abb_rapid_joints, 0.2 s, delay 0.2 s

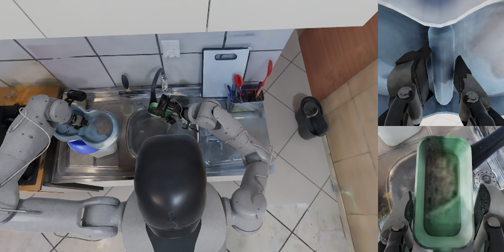R joints -31 -63 47 -112 -24 -6 71, 425 49 299, 30 76 -57, 93 -36 0, 65. L joints -88 -39 87 -103 -37 -3 -66, 381 403 305, 12 -2 -99, -24 -97 -1, 22. Camera 43 -48 1237, 31 -1 -95, -4 -100 0
T_ROB_R: MoveAbsJ [-30.5,-63.1,47.5,-111.5,-24.3,-6.1,71.1], vmax, fine, tool0;
T_ROB_R: g_MoveTo 65.0;
T_ROB_L: MoveAbsJ [-87.9,-39.1,86.5,-102.9,-37.0,-2.8,-65.8], vmax, fine, tool0;
T_ROB_L: g_MoveTo 21.6;

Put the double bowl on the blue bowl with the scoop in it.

T_ROB_R: MoveAbsJ [-27.7,-63.6,45.1,-110.6,-23.6,-5.2,70.2], vmax, fine, tool0;
T_ROB_R: g_MoveTo 25.0;
T_ROB_L: MoveAbsJ [-87.3,-38.1,87.6,-102.5,-35.8,-3.5,-64.8], vmax, fine, tool0;
T_ROB_L: g_MoveTo 0.0;
